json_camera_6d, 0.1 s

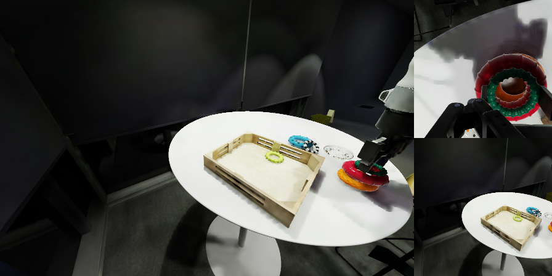R 473 82 377, 4 87 49, -96 16 -22, 63. Camera 333, -4 -88 -48
{"arm": {"position": [0.473, 0.082, 0.377], "rotation": [0.267, 0.461, -0.846, -0.963, 0.161, -0.216], "gripper": 0.063}}

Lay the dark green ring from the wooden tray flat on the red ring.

{"arm": {"position": [0.472, 0.082, 0.380], "rotation": [0.267, 0.458, -0.848, -0.963, 0.160, -0.216], "gripper": 0.023}}
